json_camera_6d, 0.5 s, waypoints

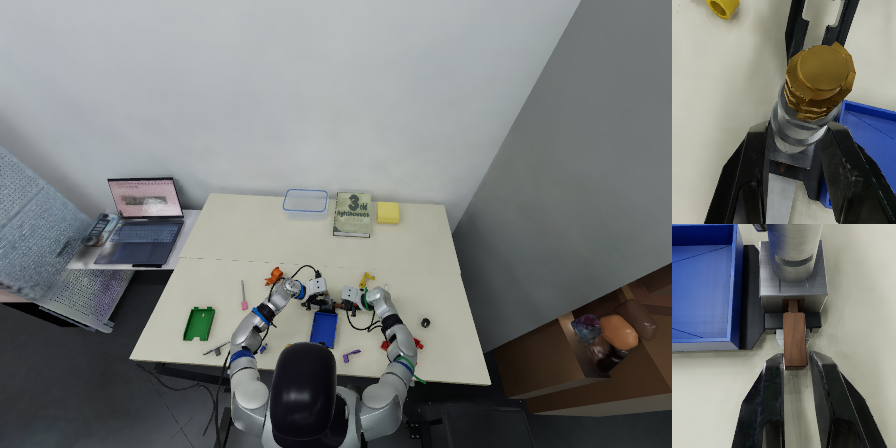R 26 303 1026, -69 36 62, 14 -78 61, 11. L -36 269 993, 72 36 60, 12 78 -61, 24. Camera 1021, -2 -62 -79
{"right": {"position": [0.026, 0.303, 1.026], "rotation": [-0.706, -0.514, -0.488, 0.144, -0.778, 0.612], "gripper": 0.011}, "left": {"position": [-0.036, 0.269, 0.993], "rotation": [0.689, -0.509, -0.516, 0.116, 0.781, -0.614], "gripper": 0.024}}

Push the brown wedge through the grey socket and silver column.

{"right": {"position": [0.013, 0.302, 1.028], "rotation": [-0.711, -0.508, -0.486, 0.142, -0.781, 0.608], "gripper": 0.000}, "left": {"position": [-0.036, 0.268, 0.994], "rotation": [0.689, -0.507, -0.517, 0.118, 0.783, -0.611], "gripper": 0.000}}
